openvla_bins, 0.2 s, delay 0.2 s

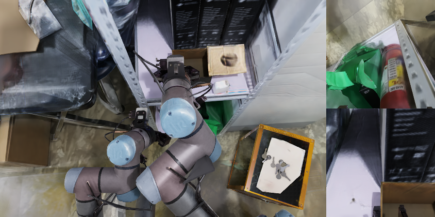R 41 -134 783, 3 -52 85, 100 -4 -6, 24. L -24 76 968, 31 -14 94, -85 -47 21, 87. Camera 1555, -6 -29 -96

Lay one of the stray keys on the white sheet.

139 145 121 120 128 128 115 128 128 128 128 128 128 254
